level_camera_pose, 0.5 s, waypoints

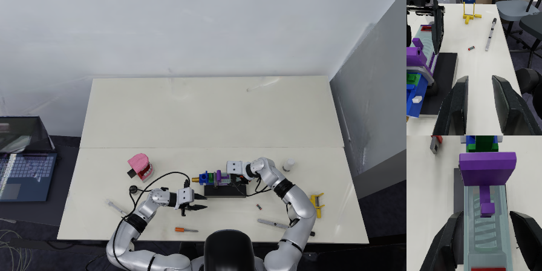R 90 1030 343, -64 77 1, 2 0 100, 48. L -10 989 236, 93 38 -1, 0 -3 -100, 23. Camera 1138, -1 89 45, 100 1 0
R522758336436577501502500600048 L498747309593538499500497400023

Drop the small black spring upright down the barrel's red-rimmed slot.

R511735328428568517526503597048
